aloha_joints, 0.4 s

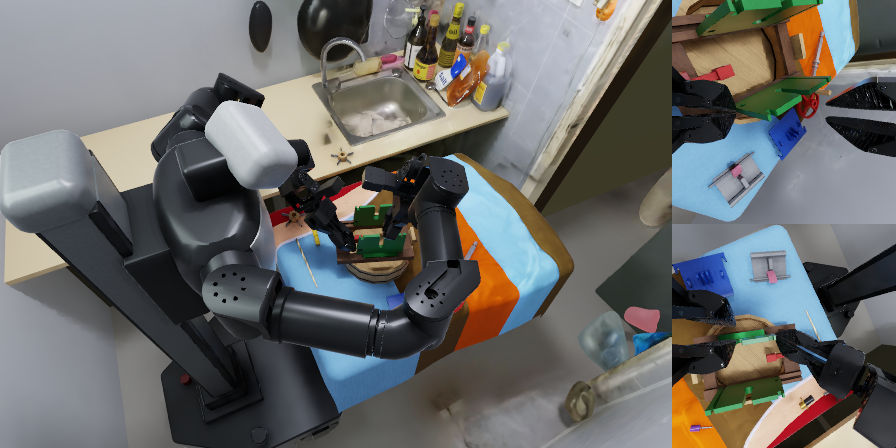R joints -100 -36 97 -101 -19 0 83, 391 -47 233, -23 16 -96, 48 88 3, 17. L joints 138 117 108 -140 81 30 31, 321 2 126, 43 -64 -64, -74 -65 16, 0. Camera 32 -555 1146, 23 53 -82, 92 -40 0
[2.408, 2.041, 1.890, -2.451, 1.416, 0.530, 0.536, 0.00, -1.745, -0.637, 1.700, -1.760, -0.340, 0.003, 1.453, 0.18]

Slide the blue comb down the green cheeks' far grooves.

[2.405, 1.874, 1.927, -2.605, 1.482, 0.506, 0.536, 0.00, -1.792, -0.756, 1.741, -1.959, -0.343, 0.387, 1.381, 0.42]
